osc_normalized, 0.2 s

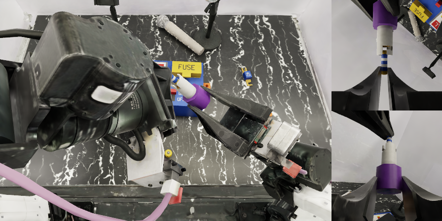R 185 -64 357, 31 77 56, 74 -56 37, 36. L 192 4 420, 46 -59 -67, -7 73 -68, 8. Camera -2 1 717, 42 0 -91, 0 -100 0

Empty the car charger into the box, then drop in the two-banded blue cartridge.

[0.000, 0.000, 0.000, 0.000, 0.000, 0.000, 1.00, -0.005, -0.015, -0.014, 0.000, 0.000, 0.000, 1.00]
